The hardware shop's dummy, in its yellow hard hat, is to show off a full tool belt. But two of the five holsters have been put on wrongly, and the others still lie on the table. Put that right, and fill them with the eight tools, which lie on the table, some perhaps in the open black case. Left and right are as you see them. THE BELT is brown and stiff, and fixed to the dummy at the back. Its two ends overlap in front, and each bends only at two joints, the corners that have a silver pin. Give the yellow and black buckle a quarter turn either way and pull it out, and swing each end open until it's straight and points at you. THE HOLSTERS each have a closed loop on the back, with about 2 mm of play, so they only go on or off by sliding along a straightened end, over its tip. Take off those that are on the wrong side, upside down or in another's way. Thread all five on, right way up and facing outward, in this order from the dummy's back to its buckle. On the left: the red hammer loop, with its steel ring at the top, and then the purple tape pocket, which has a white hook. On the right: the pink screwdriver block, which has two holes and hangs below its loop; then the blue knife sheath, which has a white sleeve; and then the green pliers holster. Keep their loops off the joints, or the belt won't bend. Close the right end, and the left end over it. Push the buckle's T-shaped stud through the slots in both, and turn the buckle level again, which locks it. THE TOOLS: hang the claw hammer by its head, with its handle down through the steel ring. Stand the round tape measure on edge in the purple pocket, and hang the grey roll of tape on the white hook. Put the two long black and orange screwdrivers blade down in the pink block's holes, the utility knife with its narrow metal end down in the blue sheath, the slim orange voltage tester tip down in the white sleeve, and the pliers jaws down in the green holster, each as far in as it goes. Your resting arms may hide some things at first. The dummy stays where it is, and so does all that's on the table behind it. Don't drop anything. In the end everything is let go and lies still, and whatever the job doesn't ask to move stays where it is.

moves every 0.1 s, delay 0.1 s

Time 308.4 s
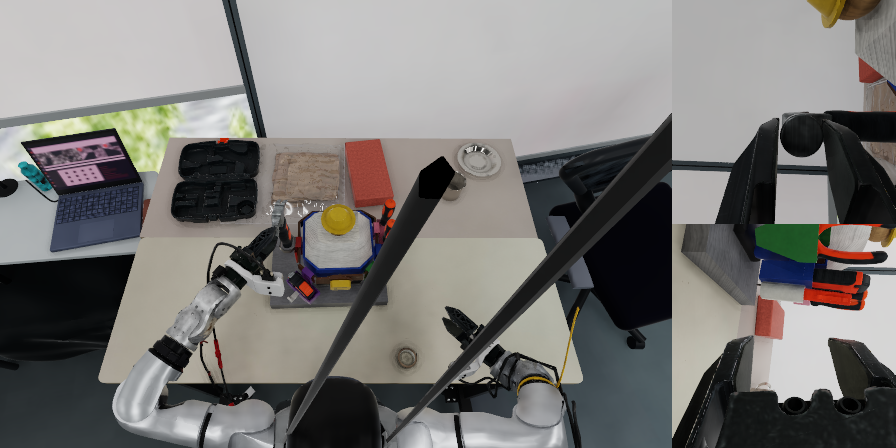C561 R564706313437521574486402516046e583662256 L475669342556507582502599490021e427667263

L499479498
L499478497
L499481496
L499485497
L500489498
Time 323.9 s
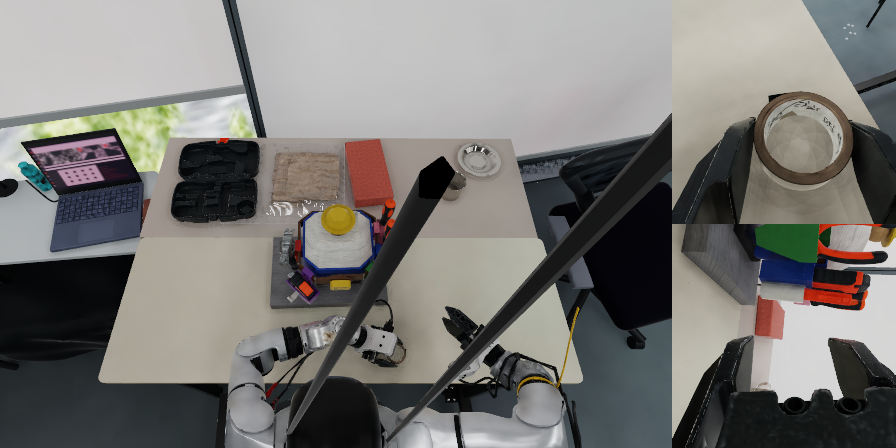C561 R564706313437521574486402516046e583662256 L543734294582553477467509406046e462702288

L472495500513509499490
L473493498513510498490
L469493500515511498490
L471496502513508498490
L472495500514509498490
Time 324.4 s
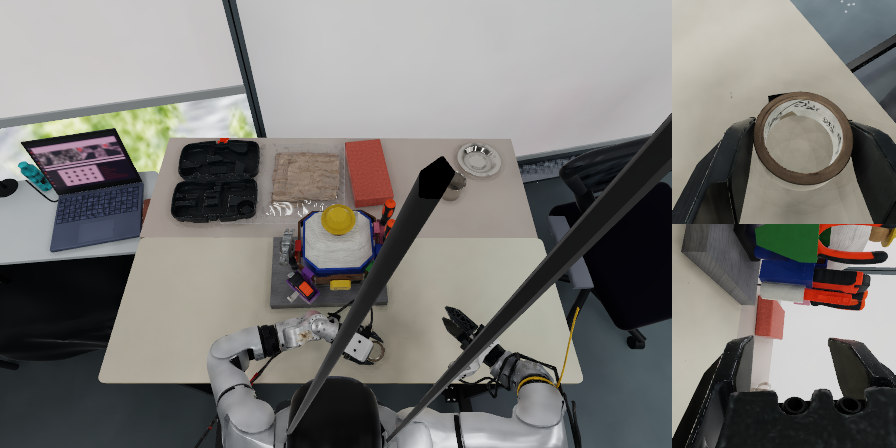C561 R564706313437521574486402516046e583662256 L529732296579557478456528415046e450697287

L468494502516510498490
L471495503514508499490
L472495502514509499490
L468495504516510500490
L462495507520511502490
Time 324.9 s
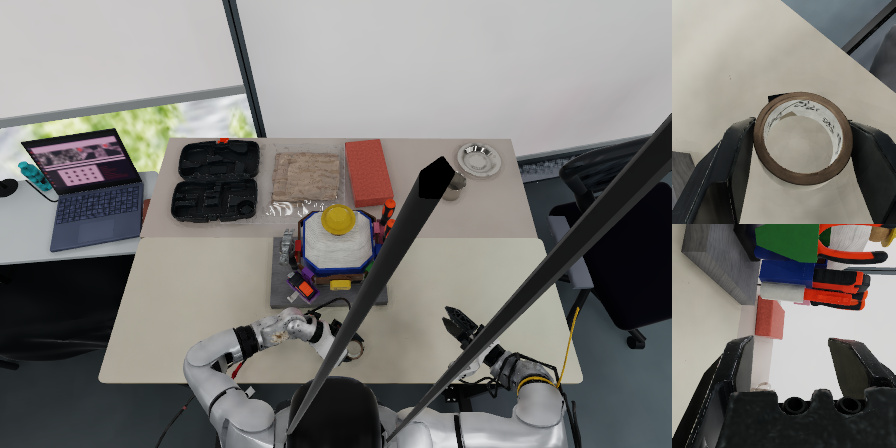C561 R564706313437521574486402516046e583662256 L516729296578560480447545428046e441692282

L464494506520512503490e483489486
L467495507520511503490e486490487
L469495508520511504490
L470496509521512504490
L471496508520512504490
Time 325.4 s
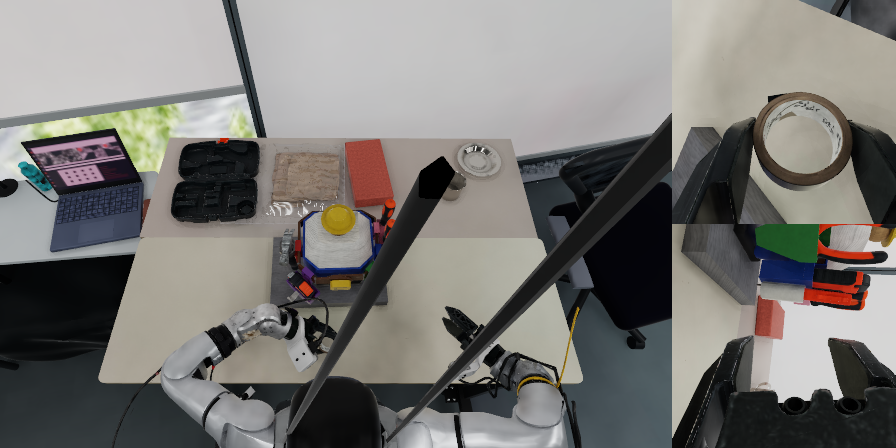C561 R564706313437521574486402516046e583662256 L501726299572568486435560455046e434687277

L473496509520511503490
L474496509520511502490
L476497509520511501490
L476498509520511501490
L477497511520511501490
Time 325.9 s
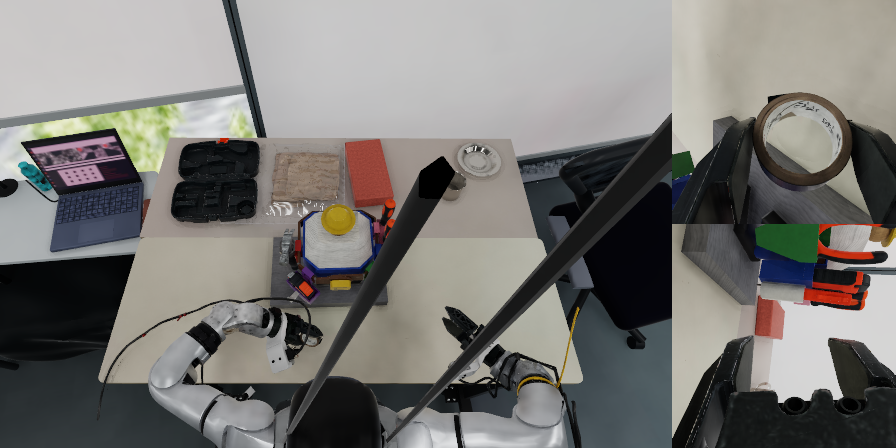C561 R564706313437521574486402516046e583662256 L492723301569572494428568488046e431683274

L477497512520511501490
L478496514519511500490
L478496515519510500490
L478495517520510501490
L478495519520510502490
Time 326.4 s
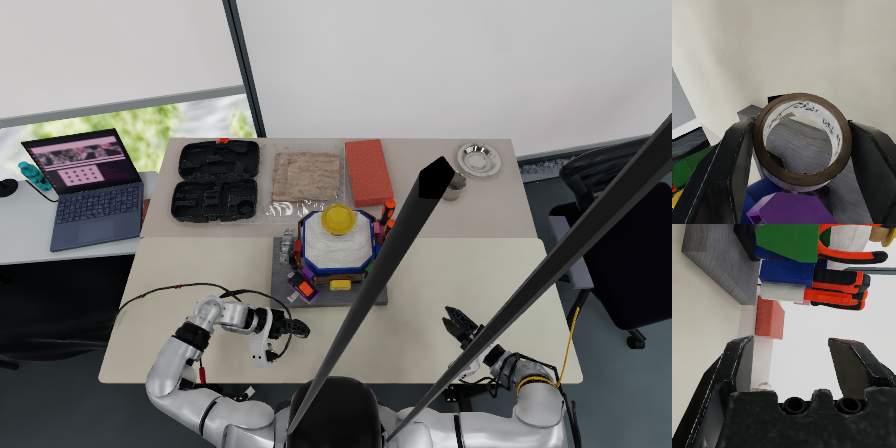C561 R564706313437521574486402516046e583662256 L485721305571570501431569522046e431683273

L479494521519509503490
L480495520516507504490
L482496517512505505490
L486497514510504504490e496483500
L488498512508503504490e495481499
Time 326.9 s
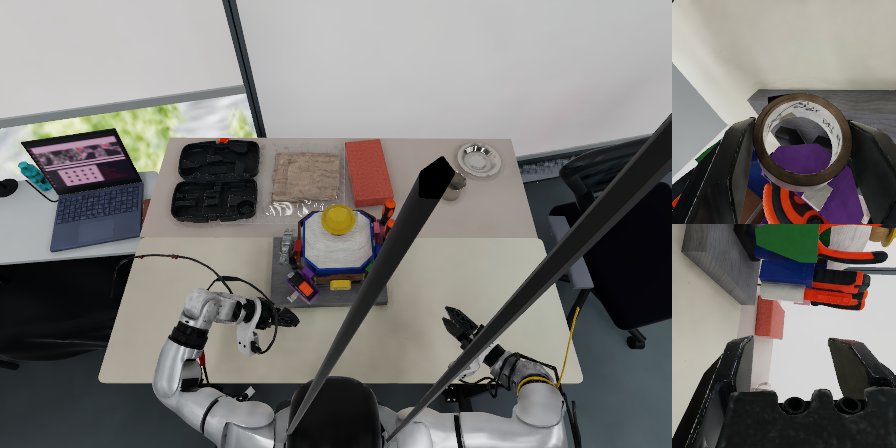C561 R564706313437521574486402516046e583662256 L479717312571570508436559549046e432685274

L490501509506503503490
L493501507504503502490
L491500509505502503490
L490499510505502503490
L490500508504500503490e498486498
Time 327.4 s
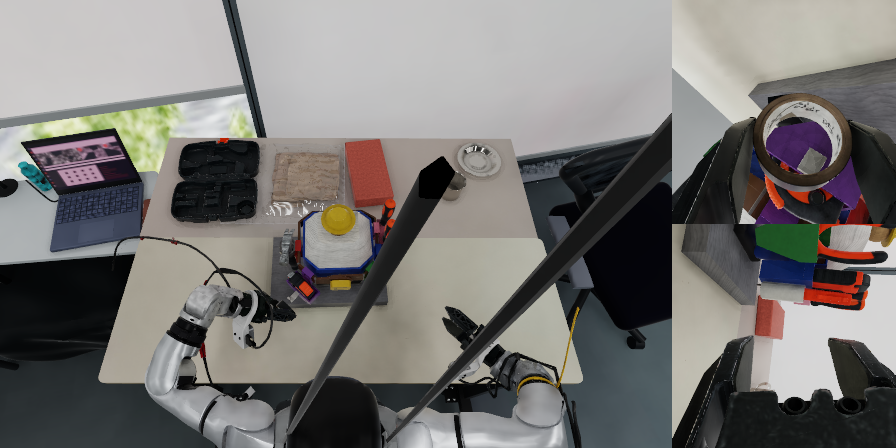C561 R564706313437521574486402516046e583662256 L478716315570571509439553559046e431680274

L491502506502499502490e497487497
L494502502
L497503501
L495501502
L495500503
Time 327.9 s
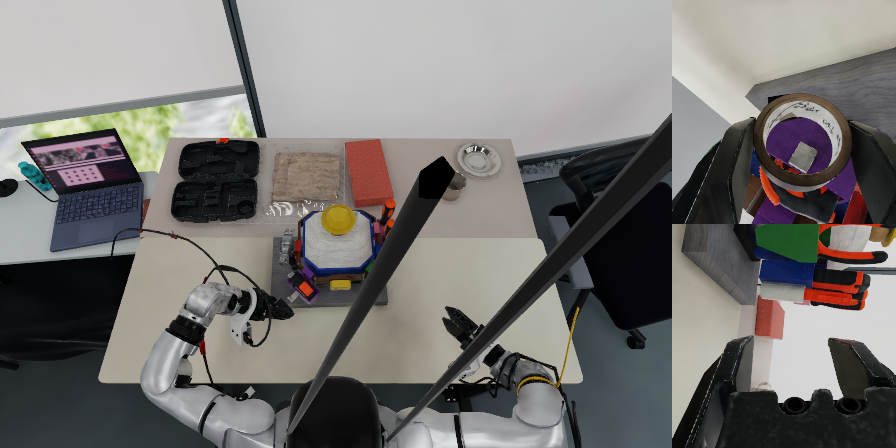C561 R564706313437521574486402516046e583662256 L476716316569572510439550561046e430677274

L496500502
L497501501
hold
hold
hold
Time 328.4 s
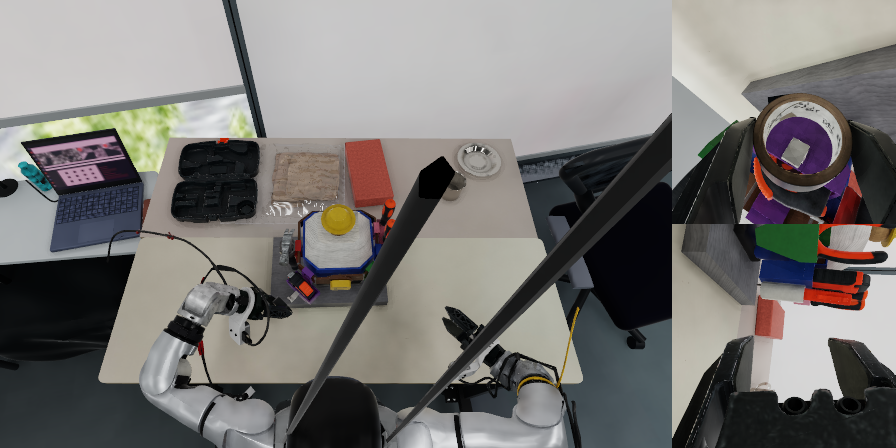C561 R564706313437521574486402516046e583662256 L475716317569572511438550560046e431677274

L505500504
L510499509499500501490
L513499512
L511500512
L506501509e505493509
L504503508e504492506
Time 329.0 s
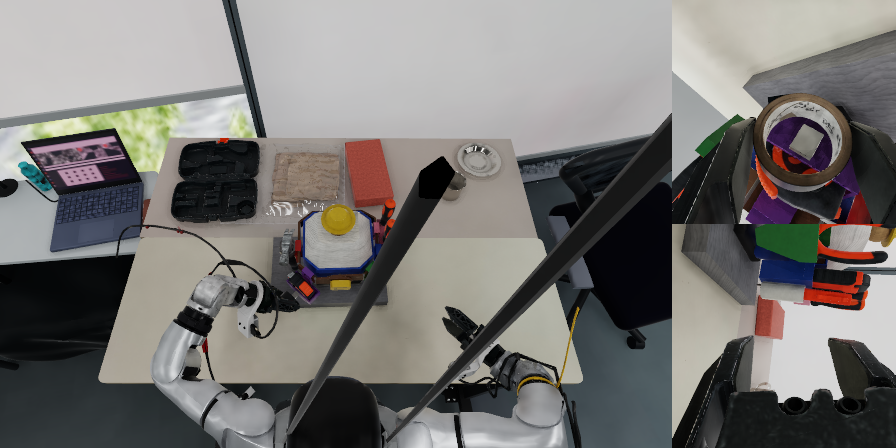C561 R564706313437521574486402516046e583662256 L480715321569572510438551560046e433678279

L505504506
L506507505
L504505504
L503506503
L501507502
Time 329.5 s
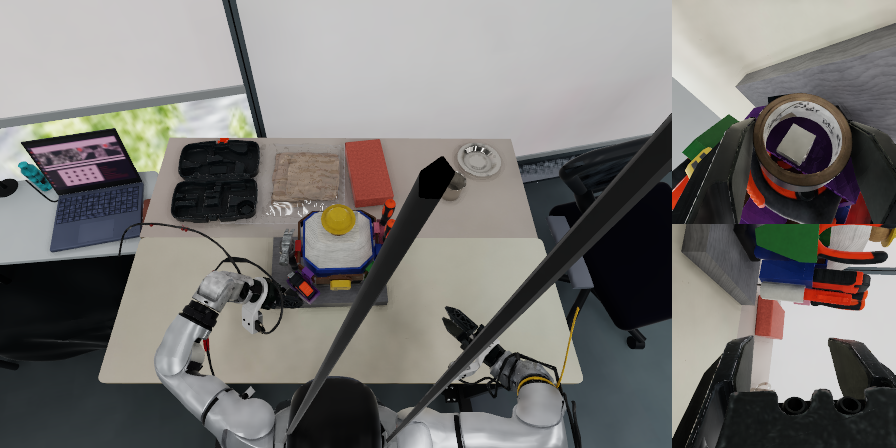C561 R564706313437521574486402516046e583662256 L482717323568572510438551559046e435677281

L501508502e500497500
L500505501e500495500
L501503500
L501502499
hold
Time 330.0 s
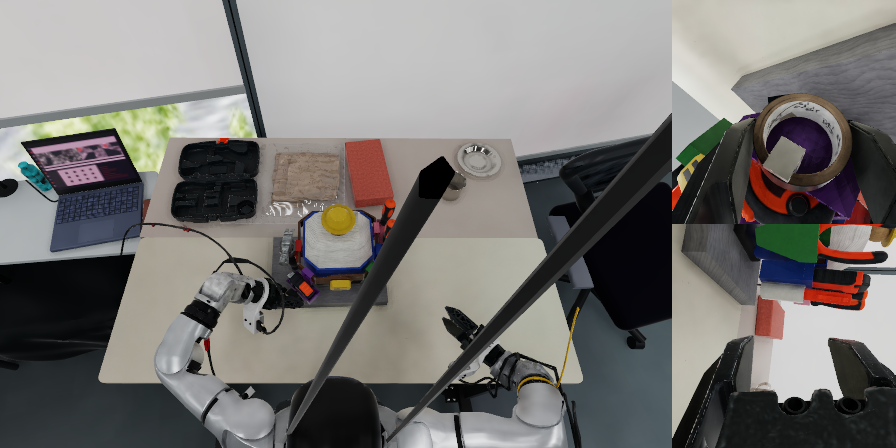C561 R564706313437521574486402516046e583662256 L482720323568573510438550560046e435676281

hold
hold
L500500500500500500520
L500499500500500500520
L500499500500500500517
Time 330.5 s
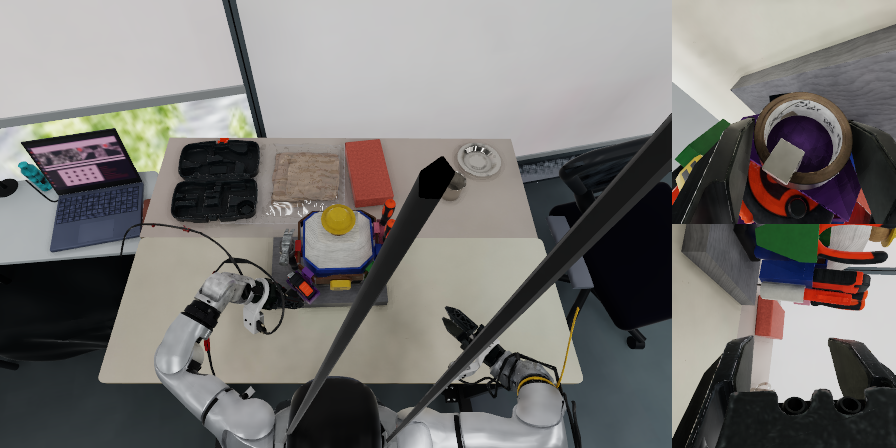C561 R564706313437521574486402516046e583662256 L482720323568573510437550560055e435676281

hold
hold
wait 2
L487486498
L474472496
L466472490
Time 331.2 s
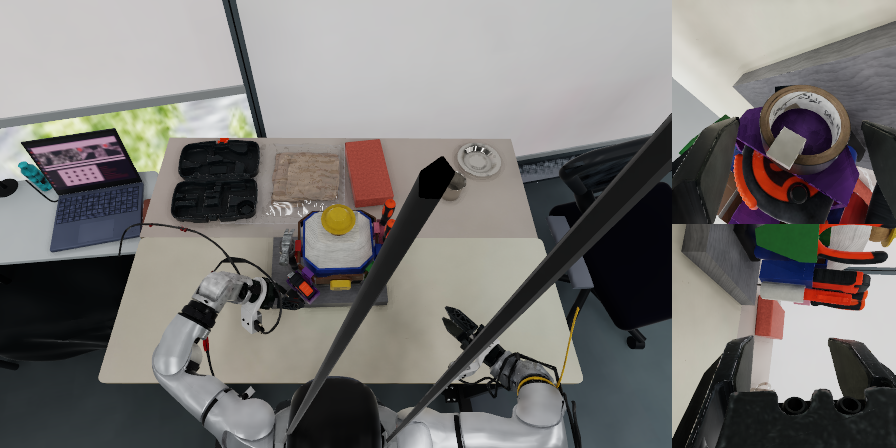C561 R564706313437521574486402516046e583662256 L479716323569572511437550559065e434674280

L468483485
L473490484
L485495490
L488497492e497489491
L487497492e498488491
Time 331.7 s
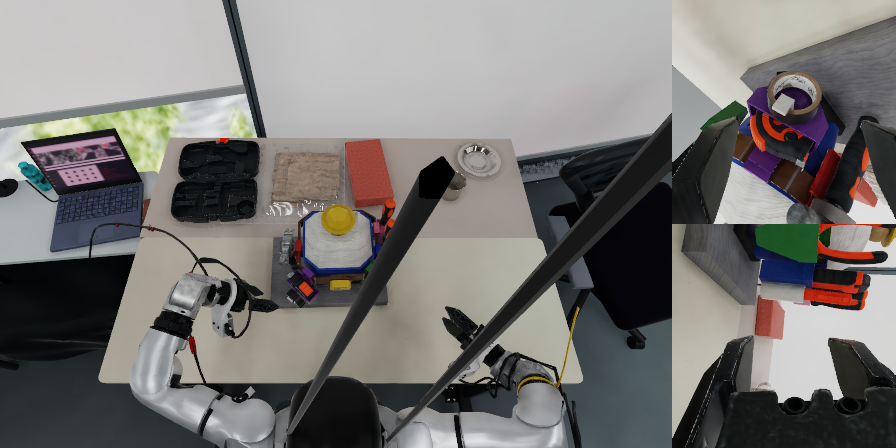C561 R564706313437521574486402516046e583662256 L468708319568572511437550560065e430668273

L485498491
L489502490497500499500
L491501492
L491501494
L492501495
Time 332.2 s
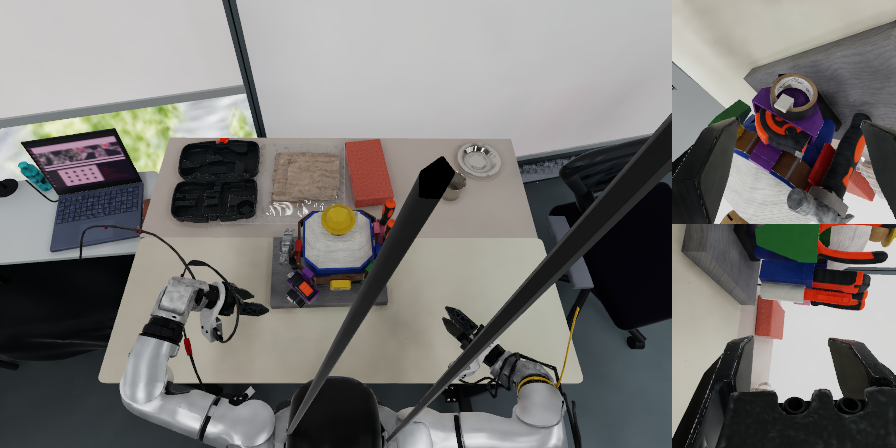C561 R564706313437521574486402516046e583662256 L463705316569571512438551559065e429664269

L491501495
L491501495
L493502496
L495503498
L497503499e501495500
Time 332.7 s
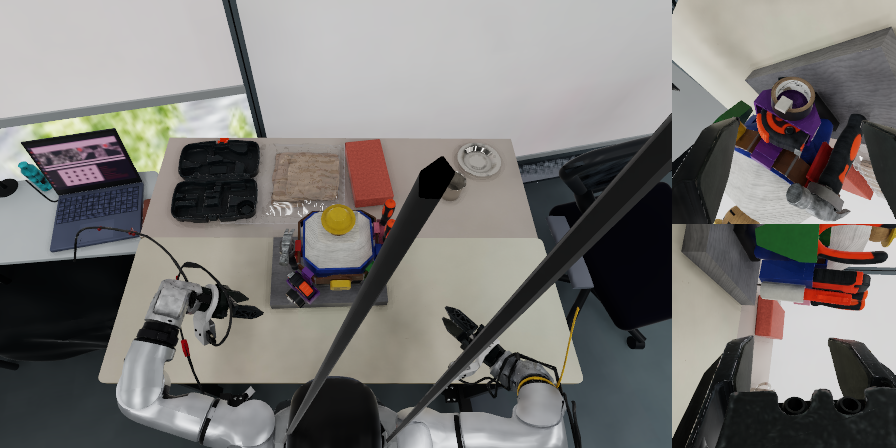C561 R564706313437521574486402516046e583662256 L460704314569571512438551560065e429663267

L498504499e501495501
L498504498
L497507497497499501500
L498503499
hold
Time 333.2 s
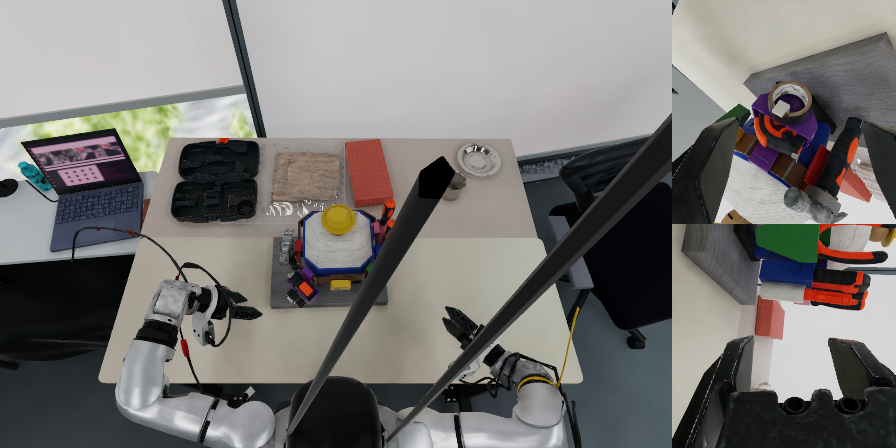C561 R564706313437521574486402516046e583662256 L460705314569572511437551559065e429662267

hold
hold
hold
hold
hold
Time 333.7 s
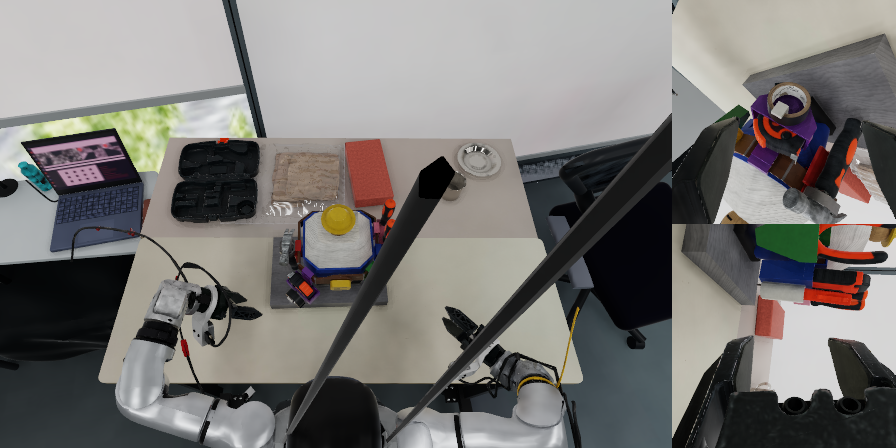C561 R564706313437521574486402516046e583662256 L459705314568572511437550559065e429662267

hold
hold
hold
hold
hold
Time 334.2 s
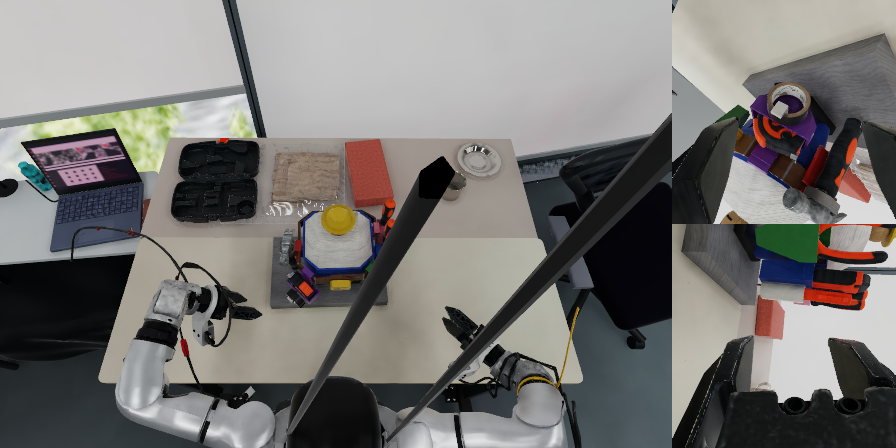C561 R564706313437521574486402516046e583662256 L459705314568572511437550559065e429662267

hold
hold
hold
hold
hold
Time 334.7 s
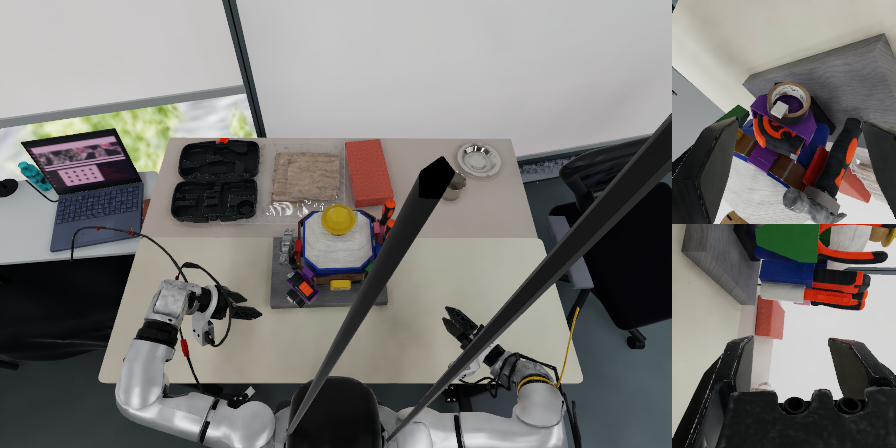C561 R564706313437521574486402516046e583662256 L459705314568572511437550559065e429662267

done
